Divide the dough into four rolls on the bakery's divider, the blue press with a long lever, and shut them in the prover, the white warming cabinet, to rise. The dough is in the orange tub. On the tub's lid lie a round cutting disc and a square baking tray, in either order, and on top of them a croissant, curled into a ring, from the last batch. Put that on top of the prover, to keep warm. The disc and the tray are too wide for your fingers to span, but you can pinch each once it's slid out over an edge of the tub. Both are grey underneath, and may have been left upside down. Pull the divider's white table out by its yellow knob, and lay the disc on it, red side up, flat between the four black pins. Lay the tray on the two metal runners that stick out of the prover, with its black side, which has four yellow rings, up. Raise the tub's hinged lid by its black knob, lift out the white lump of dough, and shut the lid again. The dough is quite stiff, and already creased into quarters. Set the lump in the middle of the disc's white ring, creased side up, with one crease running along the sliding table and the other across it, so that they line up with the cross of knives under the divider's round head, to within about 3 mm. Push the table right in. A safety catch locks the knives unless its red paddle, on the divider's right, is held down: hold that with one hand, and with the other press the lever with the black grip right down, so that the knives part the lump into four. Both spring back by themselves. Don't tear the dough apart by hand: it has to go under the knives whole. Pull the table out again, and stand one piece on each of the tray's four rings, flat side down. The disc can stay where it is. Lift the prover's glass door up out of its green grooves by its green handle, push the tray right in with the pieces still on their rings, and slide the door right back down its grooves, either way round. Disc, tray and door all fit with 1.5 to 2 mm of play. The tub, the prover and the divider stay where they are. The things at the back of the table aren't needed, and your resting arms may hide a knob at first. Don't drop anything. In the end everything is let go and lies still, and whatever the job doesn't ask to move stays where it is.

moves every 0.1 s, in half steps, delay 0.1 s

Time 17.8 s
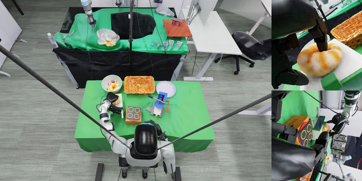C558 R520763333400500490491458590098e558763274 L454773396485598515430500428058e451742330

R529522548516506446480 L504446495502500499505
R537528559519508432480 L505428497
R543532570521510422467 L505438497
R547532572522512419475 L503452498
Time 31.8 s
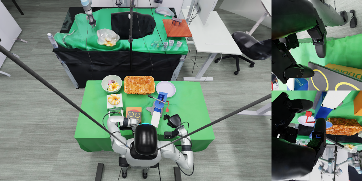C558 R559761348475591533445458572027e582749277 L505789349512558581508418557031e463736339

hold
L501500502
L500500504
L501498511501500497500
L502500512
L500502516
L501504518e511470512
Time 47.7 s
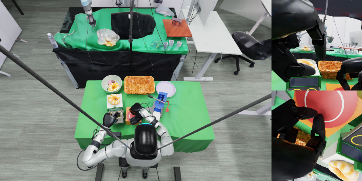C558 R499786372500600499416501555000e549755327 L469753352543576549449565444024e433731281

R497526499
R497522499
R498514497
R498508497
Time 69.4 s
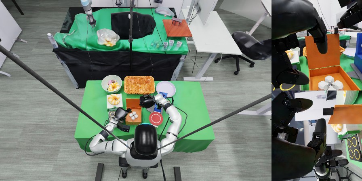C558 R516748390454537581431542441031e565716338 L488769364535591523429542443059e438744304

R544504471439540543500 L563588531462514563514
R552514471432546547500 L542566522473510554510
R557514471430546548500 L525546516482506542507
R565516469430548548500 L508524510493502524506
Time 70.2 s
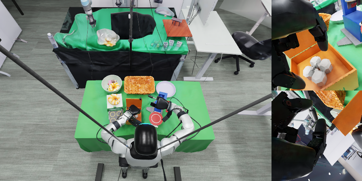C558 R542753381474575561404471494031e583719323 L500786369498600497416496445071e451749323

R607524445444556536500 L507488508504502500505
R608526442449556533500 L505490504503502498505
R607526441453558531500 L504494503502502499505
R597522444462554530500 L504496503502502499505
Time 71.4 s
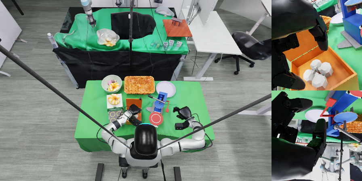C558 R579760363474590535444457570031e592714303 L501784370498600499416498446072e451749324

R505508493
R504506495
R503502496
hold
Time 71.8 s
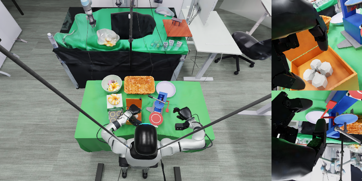C558 R580761362474591533444458572031e592714302 L501784370498600499416498446072e451749324

hold
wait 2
L501516502
L499532503
L497550504499500503496
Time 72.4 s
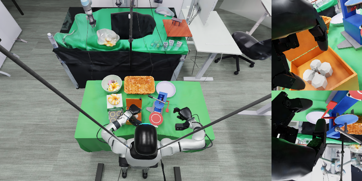C558 R580761361474591533444458572031e592714302 L501786370499600500416499446072e452750324

L497558499
L499554498
L498546497
L499536498
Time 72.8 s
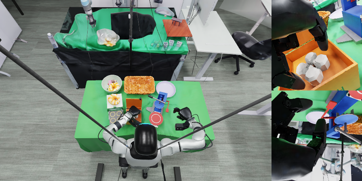C558 R580761361474591533444458572031e592714302 L501794370498600500416498446072e454751323

L501530497
L500520496
L500512496
L502506495
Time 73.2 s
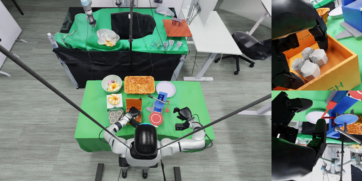C558 R580761361474591533444458572031e592714302 L501797370498600500416498445072e455752323

L501504497
L503504496498502501480
L501506497497500499480
L501504497497500499486
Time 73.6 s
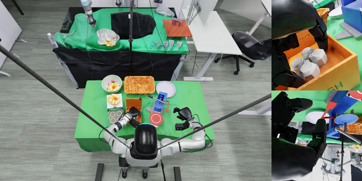C558 R580761361474591533444458572031e592714302 L501797370498600500416499446065e455752323

L500504496497500502492
L500504496497500502492
L500504496497500502492
L500504496
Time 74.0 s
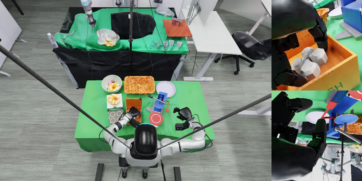C558 R580761361474591533444458572031e592714302 L501797371498600500416498446062e455752324

L500504496
L500504496
L500504496
L500490496
L500476496
L501458497
L504446503
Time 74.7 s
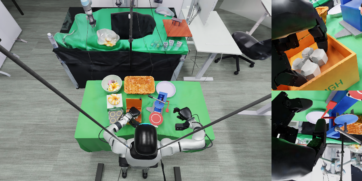C558 R580761361474591533444458572031e592714302 L500796369496600497416495446061e454752324

L506438503504500495494
L507436505504500495494
L519436505504508495495
L528440505504516495505
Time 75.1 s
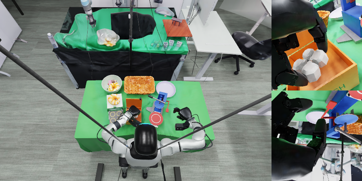C558 R580761361474591533444458572031e592714302 L500788369495600497416494446060e452749324

L562454496503540496500
L587468488503560496500
L605484483501572497500
L605494476498574497500
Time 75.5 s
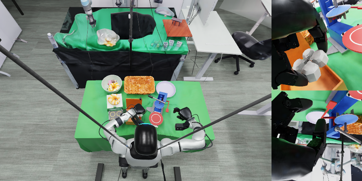C558 R580761361474591533444458572031e592714302 L514781368496600500403496476060e459745332

L605496474498568497500
L602496473498564497500
L595498473498554497500
L588498474499544498500
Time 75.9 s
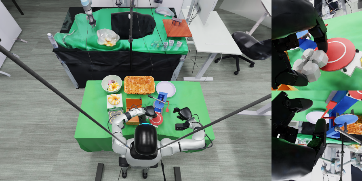C558 R580761361474591533444458572031e592714302 L532780363497600501401497513060e472742338

L563502481499528498500
L542504493500514500500
L520500498499506498500
L507496505
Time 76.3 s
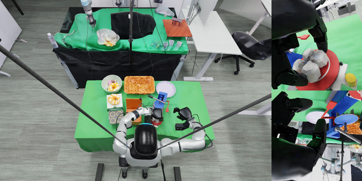C558 R580761361474591533444458572031e592714302 L543782359497600501405497530060e486738340

L504492503
L506490503
L506490503
L506490503
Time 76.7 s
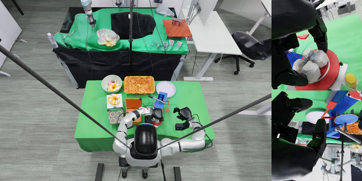C558 R580761361474591533444458572031e592714302 L543782359497600500405497530060e487738340

L505492502
L504494500
L504496500
L503496498
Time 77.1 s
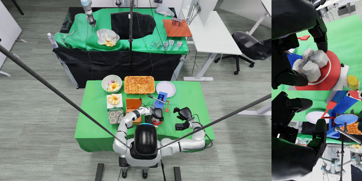C558 R580761361474591533444458572031e592714302 L543781359498600501405497530060e487738340

hold
hold
hold
hold
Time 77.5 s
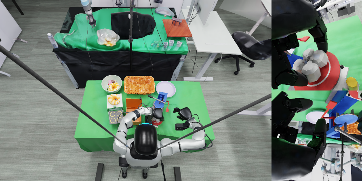C558 R580761361474591533444458572031e592714302 L544781359499600501405498531060e487738340

L495506503
L490510503502498499500
L490516503
L493522499
L497522502
L496524500
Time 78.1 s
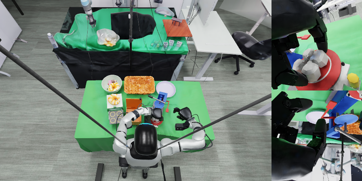C558 R580761361474591533444458572031e592714302 L543782360500600501404499530060e486738340

L496518500
L497512499
L496508500500500504514
L494508501500500504509
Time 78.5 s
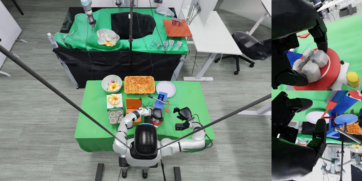C558 R580761361474591533444458572031e592714302 L543784360500600501404500529060e487739339

L494508501
L496506500
L496504500502502503523
L497504499501502502523
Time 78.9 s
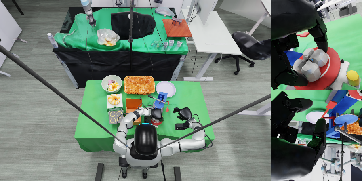C558 R580761361474591533444458572031e592714302 L543785360499600501404499529063e487739339

L499502498500502500518
L500500500500500500512
L500498500500500500508
L502498499500500500507
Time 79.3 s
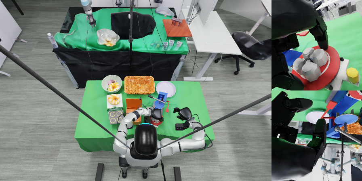C558 R580761361474591533444458572031e592714302 L542785360498600502405498530077e487739339

L503498498499500498506
L502498499499500498505
hold
hold
L502500499500498500490
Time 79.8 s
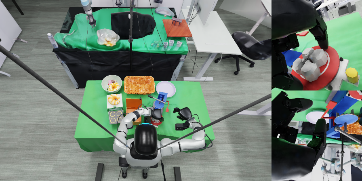C558 R580761361474591533444458572031e592714302 L542785359498600502405498530080e487739339

L501502497498498501490
L501504497498498501494
L497506499
L497506502498498501481
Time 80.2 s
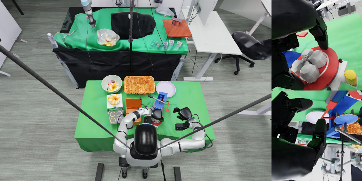C558 R580761361474591533444458572031e592714302 L543785359498600501405498530075e487739339

L497504502498498501482
L495504503499498503488
L497502499
L502504499
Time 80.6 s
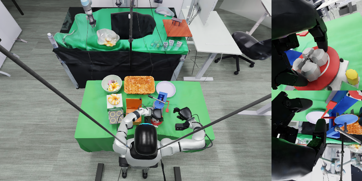C558 R580761361474591533444458572031e592714302 L543785359498600501404498529062e488739339

L508504498502498499500
L504504503503498501506
L503504501
L498506501501500502514
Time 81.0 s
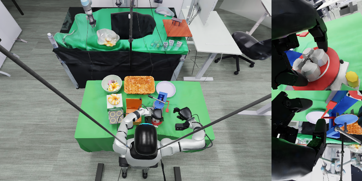C558 R580761361474591533444458572031e592714302 L543785359499600501404498528062e488739339

L497506502499500503507
L497504502499500503521
L495504503501500502522
L498500501503500501517
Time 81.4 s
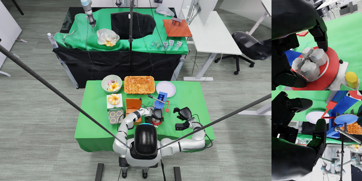C558 R580761361474591533444458572031e592714302 L544785359498600501404498528069e489739339

L502500499503500501511
L500500500500500500508
L498502501500500500506
L498502501500500500505
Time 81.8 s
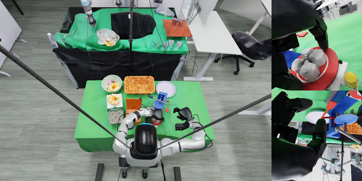C558 R580761361474591533444458572031e592714302 L544785359498600502404498529078e488739339

L500500500500500500505
L500500500500500500505
L499480498
L500460500
R482498508507488496500 L499438498495498496500
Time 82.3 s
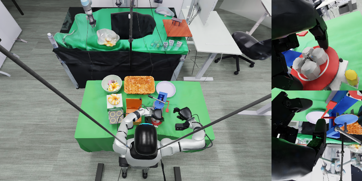C558 R580761361474591533444458572031e592715303 L543784359496600502404496529080e486738339

R464496518514476492500 L497426499494496494500
R425490535531452483500 L460430506483482482500
R401484548544434476500 L427438509472472470500
R384478555557424466500 L398450511470460459500
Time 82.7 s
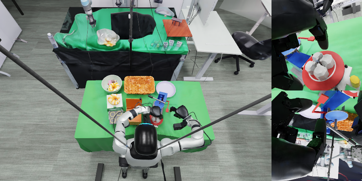C558 R568759367471587540427453549031e590717309 L534774361503600493402504518080e474738339

R381478557563420461500 L391454510477456455500
R382476554570422457505 L383456512493450458500
R383476553573426455505 L386454513502446462500
R389474552578432452505 L384454514510442469500
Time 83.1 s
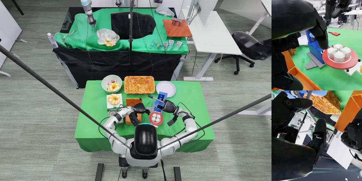C558 R548756375465577554408461496031e585720320 L513771363524596487403523488080e453741331

R389474552580434451505 L385452516516440475500
R395472549584438449500 L381452516523436483500
R398474547584442449500e428494556 L378452515525434488500
R415478540575454454500e436494542 L387456515525438495500
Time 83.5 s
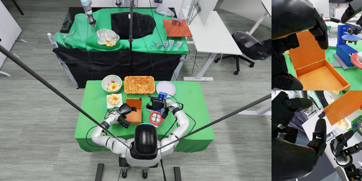C558 R528752383457558570414499448032e575719332 L490767365536593505418535454080e437738314

R427476538567462460500 L399456515525444500500
R448474529552474471500 L425464514522458502500
R460480522540480478500 L445470512517468502500
R482488512523490487500 L471478509513484502500
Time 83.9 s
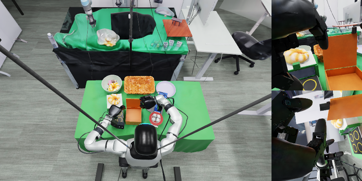C558 R515750388451542577431536437032e565719338 L473763366531591526436540435080e431730303

R489488509514494492500 L485486506508492502500
R493490504507496496500 L493492504
R495490503505498497500 L495496503
R492490502505498497500 L494498501
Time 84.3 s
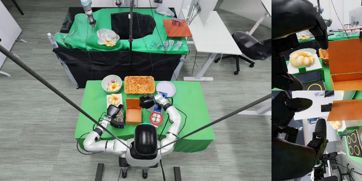C558 R514749390451539578434541437032e564718339 L471761367530590531439543434080e431728302

R492488502505498497500 L494498501
R494492501 L496498500
R496498500
hold
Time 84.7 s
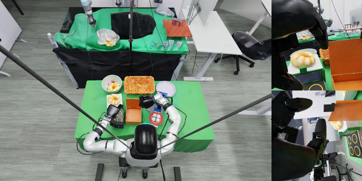C558 R513748390451538578435543438032e563718339 L470761367529590532439543433080e431728301

hold
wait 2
R497514506
R494530515
R494534517
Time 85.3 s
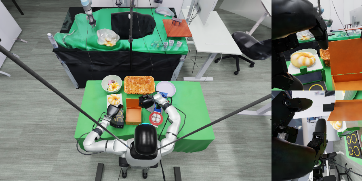C558 R512749390450538578436544437032e562718339 L470761367529590532439543433080e431728301

R502534520
R503526514
R502524512
R504516500503498496496
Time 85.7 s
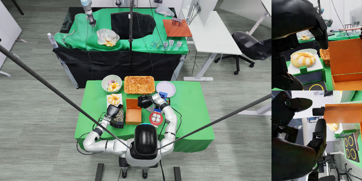C558 R511754393450538578435544437032e558722341 L470761367529590532439543433080e431728301

R503514489504496495500
R501512465506490490495e528474493
R496512447507486487500e534464490
R494518432504486482500
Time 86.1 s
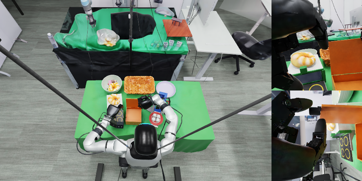C558 R512755391450537578440550438031e560720340 L470761367529590532439543433080e431728301

R493526426503488480500
R491538418501492472500
R489550410500494468500
R490568405500500463500
